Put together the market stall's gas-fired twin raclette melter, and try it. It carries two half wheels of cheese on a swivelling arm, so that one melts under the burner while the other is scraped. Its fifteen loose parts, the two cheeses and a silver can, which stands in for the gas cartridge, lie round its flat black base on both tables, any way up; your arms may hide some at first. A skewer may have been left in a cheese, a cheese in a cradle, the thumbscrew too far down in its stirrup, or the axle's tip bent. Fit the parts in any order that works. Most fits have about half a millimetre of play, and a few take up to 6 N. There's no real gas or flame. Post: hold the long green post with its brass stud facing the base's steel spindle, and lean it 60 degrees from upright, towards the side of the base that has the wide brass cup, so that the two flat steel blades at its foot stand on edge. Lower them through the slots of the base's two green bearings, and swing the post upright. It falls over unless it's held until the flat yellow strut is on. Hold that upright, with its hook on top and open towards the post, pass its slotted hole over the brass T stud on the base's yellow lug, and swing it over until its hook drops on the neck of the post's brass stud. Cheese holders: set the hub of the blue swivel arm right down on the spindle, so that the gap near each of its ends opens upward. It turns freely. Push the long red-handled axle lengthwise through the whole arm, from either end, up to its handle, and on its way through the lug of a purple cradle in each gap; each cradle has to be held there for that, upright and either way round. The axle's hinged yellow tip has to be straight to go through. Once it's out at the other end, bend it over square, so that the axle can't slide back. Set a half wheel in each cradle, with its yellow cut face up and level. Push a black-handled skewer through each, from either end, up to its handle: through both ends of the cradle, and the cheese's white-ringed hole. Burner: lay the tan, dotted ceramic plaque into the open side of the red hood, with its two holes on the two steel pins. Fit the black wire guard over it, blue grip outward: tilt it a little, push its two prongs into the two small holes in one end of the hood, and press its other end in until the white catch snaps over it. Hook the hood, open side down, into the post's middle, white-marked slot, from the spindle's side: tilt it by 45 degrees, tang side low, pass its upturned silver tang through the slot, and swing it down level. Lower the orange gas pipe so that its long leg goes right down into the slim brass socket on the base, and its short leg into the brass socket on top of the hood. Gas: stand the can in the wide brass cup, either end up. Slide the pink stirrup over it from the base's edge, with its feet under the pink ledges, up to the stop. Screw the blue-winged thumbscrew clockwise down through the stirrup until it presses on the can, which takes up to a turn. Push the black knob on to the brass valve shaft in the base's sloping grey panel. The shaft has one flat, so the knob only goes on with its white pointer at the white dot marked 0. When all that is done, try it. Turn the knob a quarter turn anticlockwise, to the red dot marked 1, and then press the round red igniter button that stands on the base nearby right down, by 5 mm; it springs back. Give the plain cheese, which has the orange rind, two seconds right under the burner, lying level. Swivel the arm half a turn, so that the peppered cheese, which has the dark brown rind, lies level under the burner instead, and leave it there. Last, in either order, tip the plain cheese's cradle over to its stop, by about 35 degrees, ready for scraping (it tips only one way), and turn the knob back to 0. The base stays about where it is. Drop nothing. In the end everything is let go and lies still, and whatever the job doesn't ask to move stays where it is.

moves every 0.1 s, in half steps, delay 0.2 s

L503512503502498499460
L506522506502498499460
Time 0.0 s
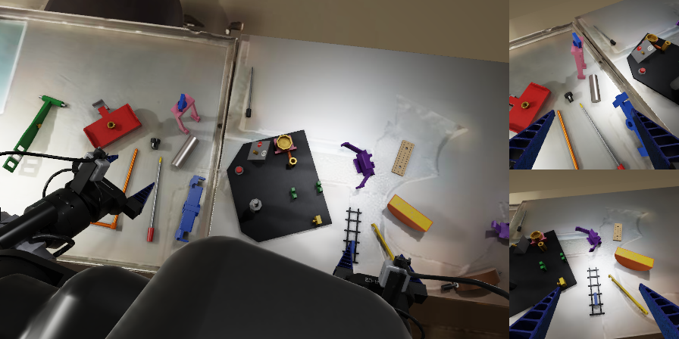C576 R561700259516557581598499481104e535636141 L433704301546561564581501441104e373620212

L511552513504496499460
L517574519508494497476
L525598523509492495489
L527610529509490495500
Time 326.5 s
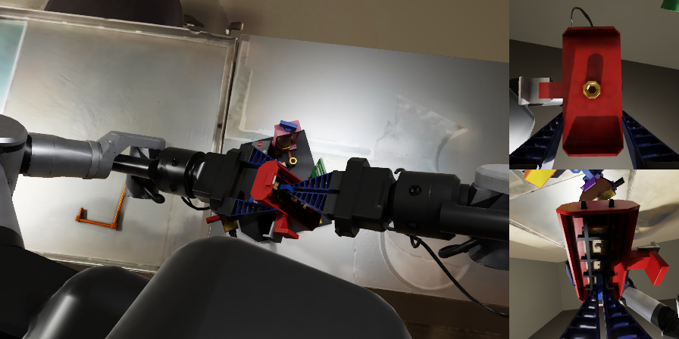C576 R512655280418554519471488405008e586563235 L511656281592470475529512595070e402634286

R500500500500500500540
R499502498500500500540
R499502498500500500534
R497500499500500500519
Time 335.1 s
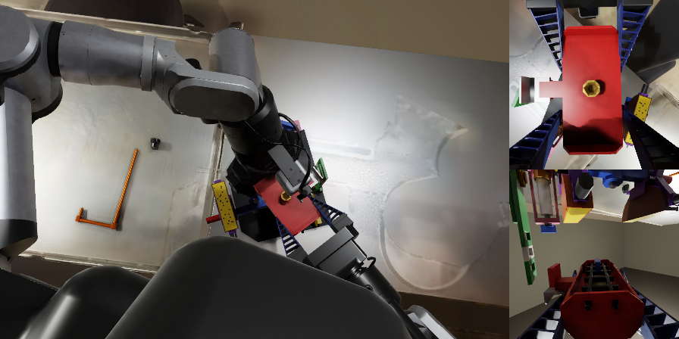C576 R515682278443525578419499441070e591635174 L508682287527589463420499440083e428600305

hold
L497488503
L493476509
L488462515
L487454517
R496498501496504508490 L490462514
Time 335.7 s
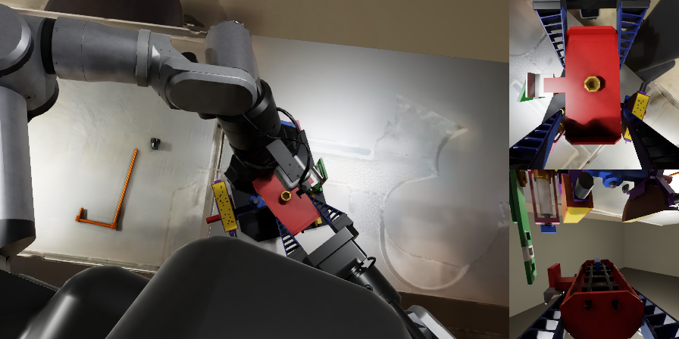C576 R515682278443525578419499441070e591635174 L507680288527589463420499440083e428599305

R493498504493508515490 L493476511
R487496513486514528490 L489482510501496496500
R484496516480518539490 L484482514503490490500
R484498516477520544490 L465476514505478477500
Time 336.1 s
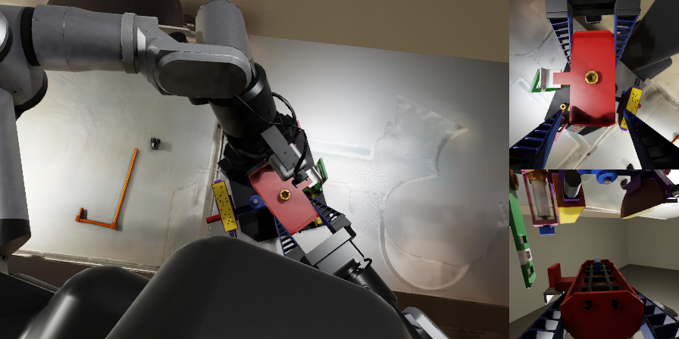C576 R514681279444523579417490444070e589637173 L505672291528589464420500440083e423595304

R484500516478520546490 L450470521505468466500
R484500516476520546490 L434482518500462464500
R484502514476520546490 L430494511495458461500
R484498514478518546490 L424516505488454464500
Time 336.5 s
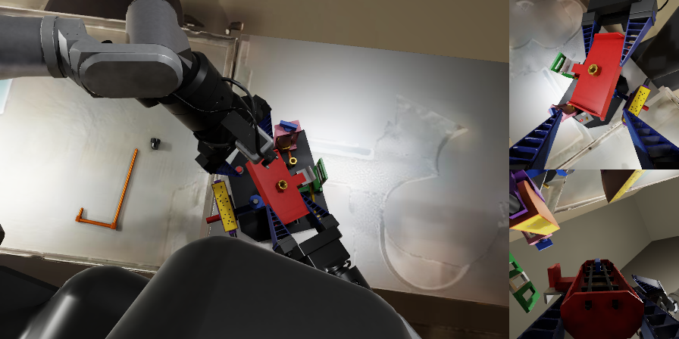C576 R511680282449519584420454461070e580644170 L497666297551582475436517425083e403591297

R486500513478516546490 L422530501484454467500
R489498512484514539490 L435536497484462478500
R493500509486512532490 L449538494485470488500
R514510510491506516490 L459532493487476487500
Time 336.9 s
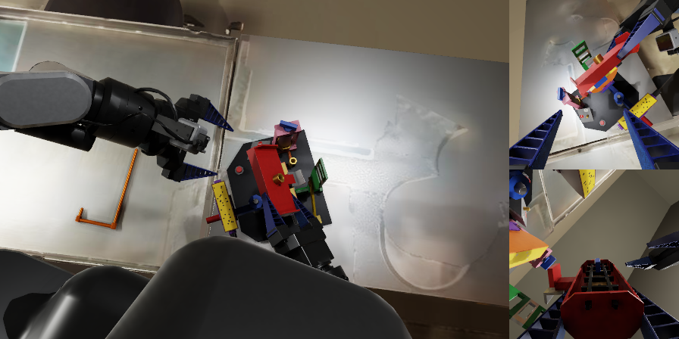C576 R508680285454516587437424481070e571649167 L483669300576564491469524408083e381588279

R536514511 L458532493487476487500
R536514511e546488529 L453538497487472492500
R519510506e533490522 L450544496485470494500
R507506502 L451546494485472493500
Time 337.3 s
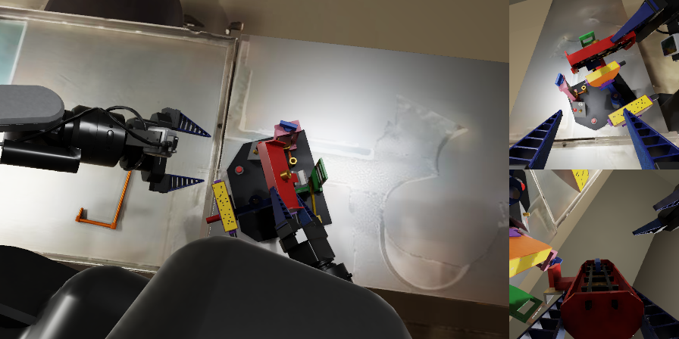C576 R512681287456515588445417487070e571650168 L475675299584555500489517402083e376589272

L453546493487474492500
L434566487483460493500
L414588479477446493500
L404602467475442496500
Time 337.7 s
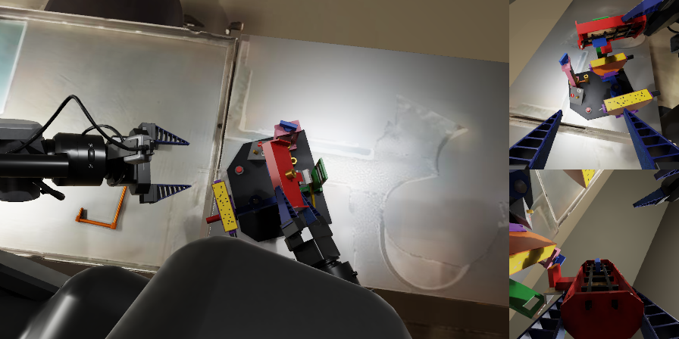C576 R513682288456515588445418487070e575649170 L465684298585550514512508401083e373593267

L404602467478442499500
L405600463484444503500e480572376
L406600460487444506500e492574359
L402598460493442509500
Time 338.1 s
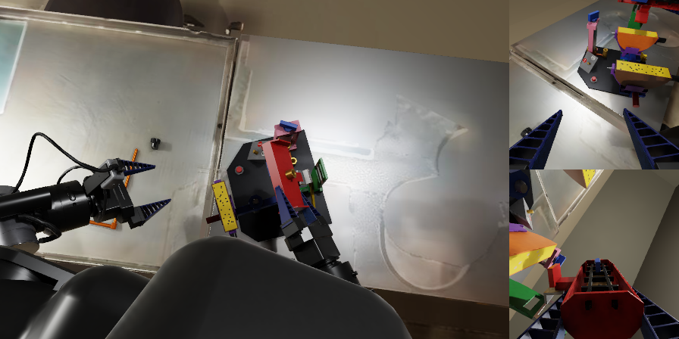C576 R513682288456516588445418487070e575649170 L449701293578551537547493412083e368604254

L405598457497444510500
L405594452501444508500
L405590450505446509500
L413582450508454510500
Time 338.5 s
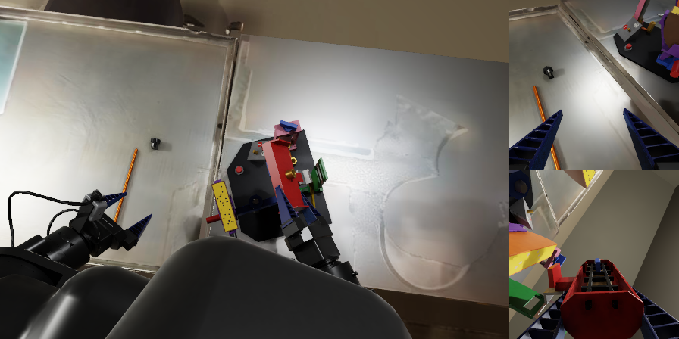C576 R513682288456516588445418487070e575649170 L429723284551556565581492442083e371621223

L424574450508462510500
L442558461509472507500
L455544467508478506500
L469530477504486505500
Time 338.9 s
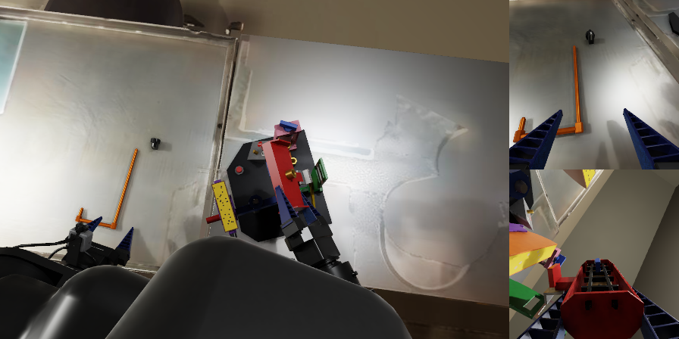C576 R513682288456516588445418487070e575649170 L412739275524553581596500471083e383634208

L481520483501492502500
L491508493
L498506494
hold
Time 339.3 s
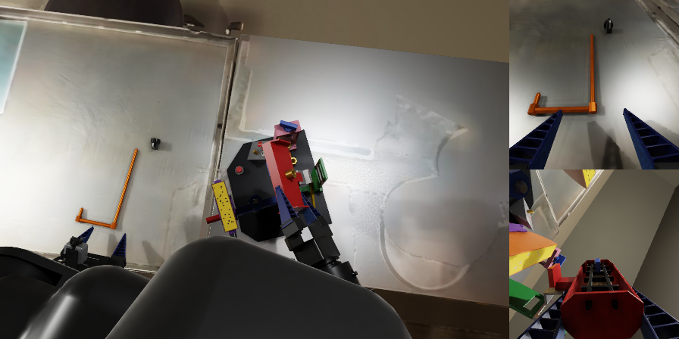C576 R513682288456516588445418487070e575649170 L406744271515551585598503481083e389640206

hold
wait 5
R504500501
R509500501
R511500502
